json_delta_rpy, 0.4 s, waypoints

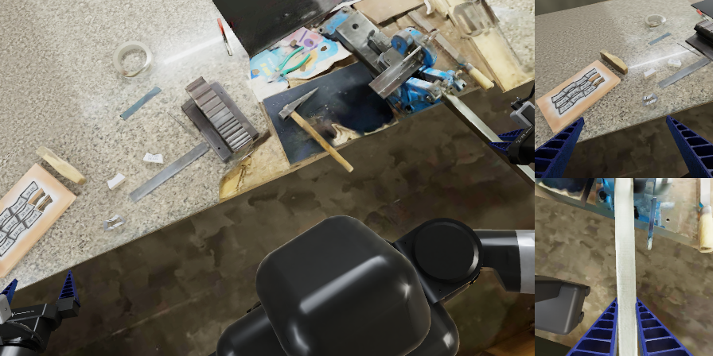R 93 -604 83, 49 12 -87, 23 -97 -1, 22. L 345 418 213, 76 -30 -58, -39 -92 -4, 103. Camera 152 17 989, 17 -10 -98, -53 -85 0

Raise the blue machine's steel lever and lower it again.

{"right": {"position": {"x": 6.2, "y": 7.8, "z": -44.5}, "rotation": {"roll": 2.9, "pitch": -13.1, "yaw": -3.0}, "grip": 0.00}}
